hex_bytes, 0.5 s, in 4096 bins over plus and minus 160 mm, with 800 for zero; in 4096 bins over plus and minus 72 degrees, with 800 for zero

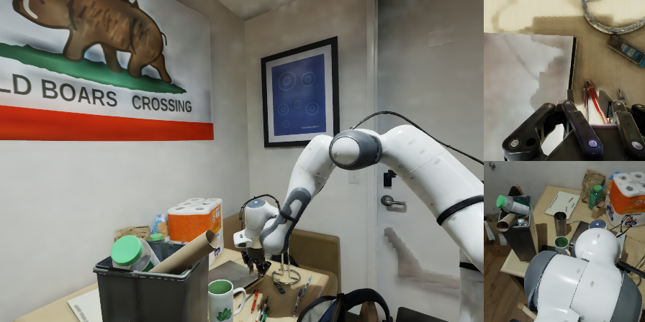R 43 524 963, -1 95 31, 77 20 -61, 40. Camera 602, 0 5 100, 100 3 0

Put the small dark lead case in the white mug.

9C3B108398768613AB8BA
